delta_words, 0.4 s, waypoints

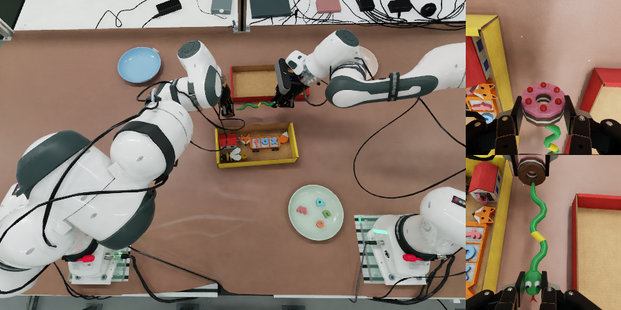R 150 845 512, -47 88 -5, -10 0 99, 23. L -24 845 486, 29 96 3, -10 0 100, 47. Camera 938, -2 94 33, 100 2 0

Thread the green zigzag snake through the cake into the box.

R near 1 tipaway 0 close 23 L right 7 down 5 away 3 tipaway 0 close 40
